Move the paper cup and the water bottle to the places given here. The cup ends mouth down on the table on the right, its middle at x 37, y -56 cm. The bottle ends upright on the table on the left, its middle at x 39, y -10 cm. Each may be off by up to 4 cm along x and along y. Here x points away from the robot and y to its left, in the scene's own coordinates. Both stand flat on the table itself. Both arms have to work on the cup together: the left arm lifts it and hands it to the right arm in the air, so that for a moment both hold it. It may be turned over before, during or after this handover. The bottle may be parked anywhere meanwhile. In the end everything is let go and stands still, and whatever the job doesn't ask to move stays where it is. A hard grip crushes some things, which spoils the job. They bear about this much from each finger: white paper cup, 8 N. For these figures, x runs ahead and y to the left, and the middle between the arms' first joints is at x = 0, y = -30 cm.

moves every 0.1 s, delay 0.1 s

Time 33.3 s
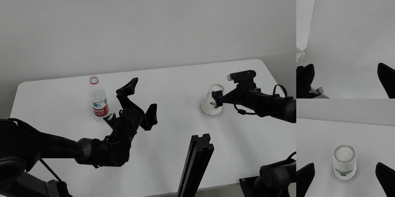C549 R571666401479560577596500527099 L498640376534504594449417522099

hold
hold
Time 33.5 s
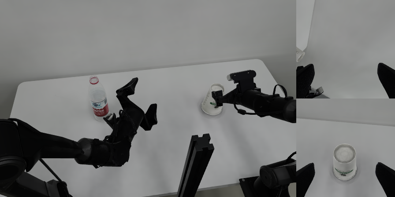C549 R571666401479560577596500527099 L498640376534504594449417522099

done
